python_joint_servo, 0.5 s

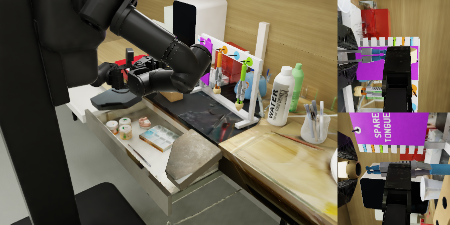R joints -51 -44 108 -120 147 20 68, 404 6 228, 91 41 0, -41 91 -3, 33. L joints 3 32 -55 -104 12 -16 38, 405 8 141, 94 -33 0, -33 -94 0, 23. Camera -380 -1075 737, 49 70 -52, 81 -58 -1
right.servo_j([-0.888, -0.767, 1.891, -2.089, 2.557, 0.345, 1.195])
right.gripper.move(0.033)
left.servo_j([0.048, 0.562, -0.954, -1.823, 0.203, -0.284, 0.659])
left.gripper.move(0.023)

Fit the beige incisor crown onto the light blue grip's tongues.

right.servo_j([-0.900, -0.755, 1.885, -2.097, 2.502, 0.294, 1.196])
right.gripper.move(0.000)
left.servo_j([0.048, 0.562, -0.954, -1.823, 0.202, -0.283, 0.658])
left.gripper.move(0.000)
